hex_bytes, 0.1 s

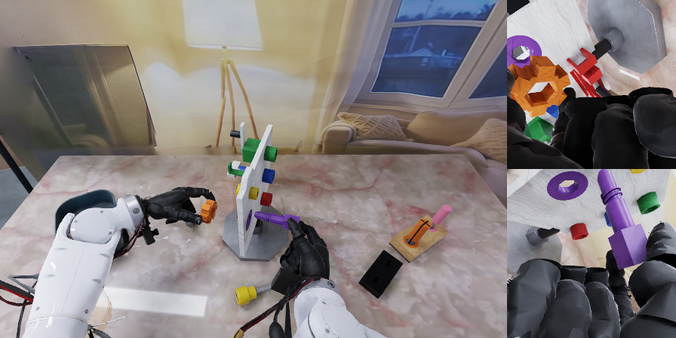R 84 490 326, -28 -42 86, -16 -87 -47, 29, tips -16 -129 180, -15 -173 183, -18 -134 104, -4 -136 98, 14 -135 95. L -114 548 393, 94 -5 -34, 34 32 89, 48, tips -1 120 199, 1 184 188, 1 131 108, 14 131 99, 30 132 94. Camera 720, 0 71 71, 100 0 0

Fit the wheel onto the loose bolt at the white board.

8017F98027FE7F6804FFF800800800800800800800800800800800800800800800800800800800800800FA2800800800800800800800800800800800800800800800
